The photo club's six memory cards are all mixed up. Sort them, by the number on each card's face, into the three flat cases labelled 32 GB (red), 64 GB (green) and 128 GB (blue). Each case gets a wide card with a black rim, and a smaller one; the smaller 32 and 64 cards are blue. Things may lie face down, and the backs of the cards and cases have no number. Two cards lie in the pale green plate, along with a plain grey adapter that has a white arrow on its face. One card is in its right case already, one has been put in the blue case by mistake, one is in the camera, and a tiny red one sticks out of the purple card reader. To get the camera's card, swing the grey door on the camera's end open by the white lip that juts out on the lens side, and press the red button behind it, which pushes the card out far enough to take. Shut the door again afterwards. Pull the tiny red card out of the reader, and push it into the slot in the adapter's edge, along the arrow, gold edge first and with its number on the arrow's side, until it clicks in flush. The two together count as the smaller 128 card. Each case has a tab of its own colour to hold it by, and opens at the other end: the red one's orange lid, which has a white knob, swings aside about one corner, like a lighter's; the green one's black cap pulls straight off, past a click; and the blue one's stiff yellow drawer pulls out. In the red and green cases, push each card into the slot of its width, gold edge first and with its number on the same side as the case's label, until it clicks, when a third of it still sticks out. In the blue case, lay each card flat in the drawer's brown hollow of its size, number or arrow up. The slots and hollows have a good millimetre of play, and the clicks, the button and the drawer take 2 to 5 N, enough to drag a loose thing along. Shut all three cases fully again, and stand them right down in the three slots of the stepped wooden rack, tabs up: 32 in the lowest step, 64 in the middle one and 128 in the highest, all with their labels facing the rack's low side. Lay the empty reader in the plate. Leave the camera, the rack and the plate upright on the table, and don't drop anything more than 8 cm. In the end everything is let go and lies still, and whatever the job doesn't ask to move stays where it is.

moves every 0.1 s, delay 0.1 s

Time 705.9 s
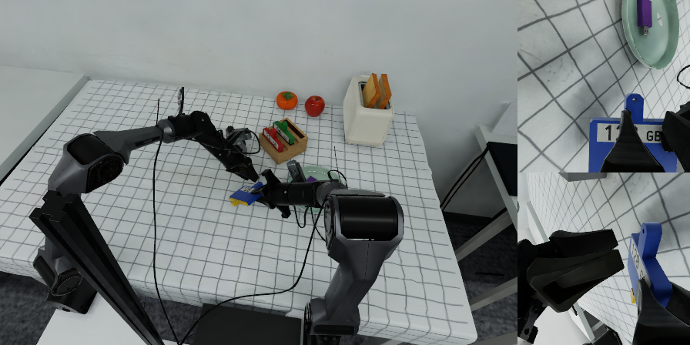C552 R502671366428559538540579454014 L498668377561577482556441442034

R513499490 L456501511515497508500
R514499487 L461500513515497507500
R512497489501499499490 L460500514515497507500
R507495492503499498490 L457500514516497507500
R505494495503499497490 L454501514516497508500
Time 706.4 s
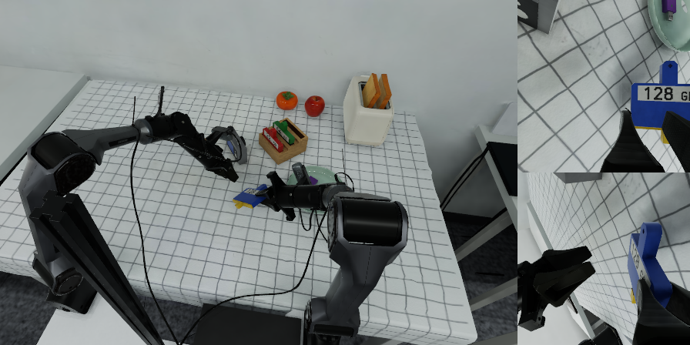C552 R506670364428558538540580455014 L482668379554584496562457435034

R505492498505498495490 L453500515517496508500
R506490500505498494490 L453500514517496508500
R507489503506499493490 L453499514517497508500
R508486508508499490490 L453499514518497508500
R509484511509499488490 L452499514518497509500
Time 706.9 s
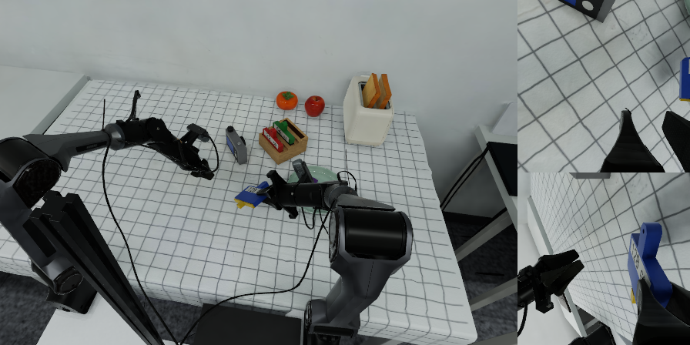C552 R507666364431560540546580461014 L464667381545588515568477431034

R509483513510499486490 L452498514518497509500
R510481515512498483490 L456498514516497508500
R512478518513499481490 L460498513515498507500
R514476521515500479490 L474498510511499505500
R515476523516501478490 L486499508507499503500
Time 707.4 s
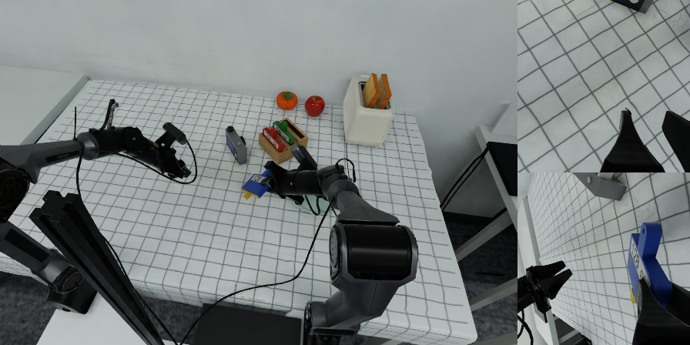C552 R510658370444568548566571476014 L447667384536588532572496430034

R516476525517502478490 L494499507504499501500
R517476527517503478490 L496499506503499501500
R519475529518504478490 L497499505
R519473530520505479490 L497499505
R520472532521505480490 L498499504
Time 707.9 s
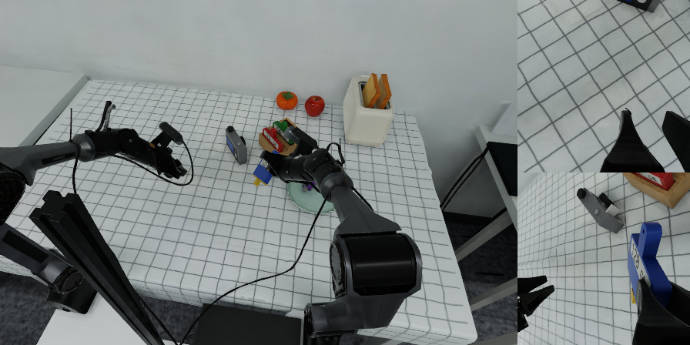C552 R514652378462571559583555487014 L447667385535587534571499430034

R520471533522505481490 L499500503
R520470535523504481490
R520470536524504482490
R520471539525502483490
R519472540526501484490
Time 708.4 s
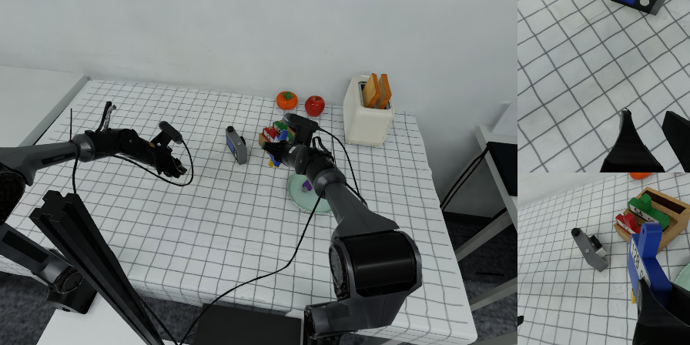C552 R522645389482562577594534495014 L447666386535587535572500430034

R519472543527499485490
R520471544528497486490
R522472546527493488490
R521472546526489491490
R511476534520489494490
